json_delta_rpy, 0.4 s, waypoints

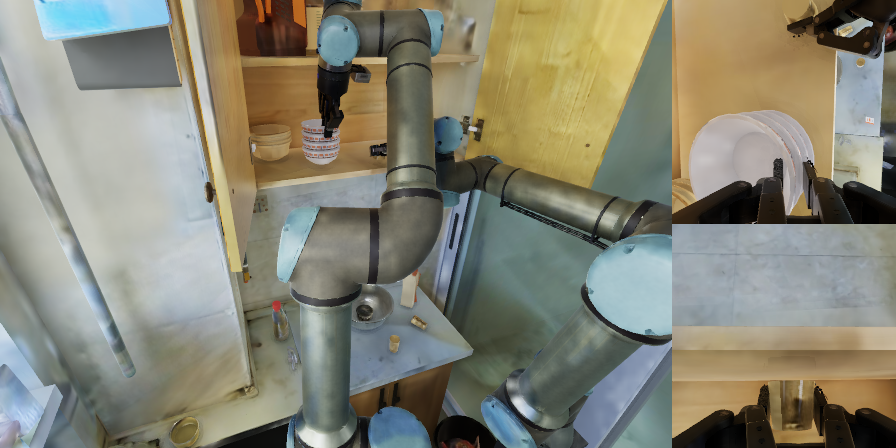R 577 -19 774, 93 0 -37, 0 100 0, 37. L 559 153 852, 35 0 -94, -94 1 -35, 19. Camera -269 436 1055, 82 -31 -49, -35 -94 0

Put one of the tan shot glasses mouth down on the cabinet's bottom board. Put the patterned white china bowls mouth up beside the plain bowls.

{"right": {"position": {"x": 1.9, "y": -0.7, "z": -6.0}, "rotation": {"roll": -0.1, "pitch": 0.1, "yaw": -0.1}, "grip": 0.00}, "left": {"position": {"x": 2.6, "y": 1.2, "z": -6.0}, "rotation": {"roll": 0.0, "pitch": 0.0, "yaw": 0.1}, "grip": 0.01}}
